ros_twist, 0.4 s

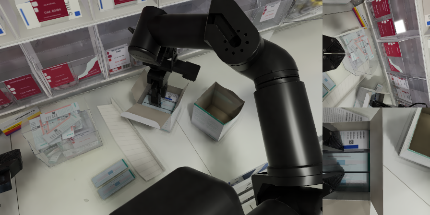R 523 -260 102, 0 0 -100, -60 80 0, 41. L 380 175 336, 68 -41 -61, -51 -86 0, 0. Camera 41 37 796, 51 -33 -79, -52 -85 1

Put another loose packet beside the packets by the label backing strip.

right_twist: {linear: {x: 0.001, y: -0.001, z: -0.011}, angular: {x: 0.00, y: 0.00, z: 0.00}}
right_gripper: {position: 0.042}
left_twist: {linear: {x: 0.000, y: 0.000, z: 0.000}, angular: {x: 0.00, y: 0.00, z: 0.00}}
left_gripper: {position: 0.000}
